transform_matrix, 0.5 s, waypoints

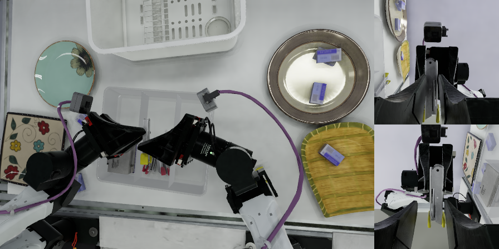R 269 -14 192, 38 93 0, 0 0 -100, 38. L 294 9 184, 58 -81 -2, 2 -1 100, 17. Camera 298 -197 707, 2 20 -98, 1 -98 -20
right matrix: 0.927 0.000 0.376 0.269 -0.376 -0.001 0.927 -0.014 0.001 -1.000 -0.001 0.192; gripper: 0.038
left matrix: 0.814 0.022 0.581 0.294 0.581 -0.007 -0.814 0.009 -0.014 1.000 -0.019 0.184; gripper: 0.017

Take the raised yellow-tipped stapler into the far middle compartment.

right matrix: 0.958 0.231 0.168 0.251 -0.134 -0.157 0.979 -0.084 0.252 -0.960 -0.119 0.169; gripper: 0.039
left matrix: 0.823 0.019 0.568 0.301 0.557 -0.230 -0.798 0.009 0.115 0.973 -0.200 0.171; gripper: 0.001
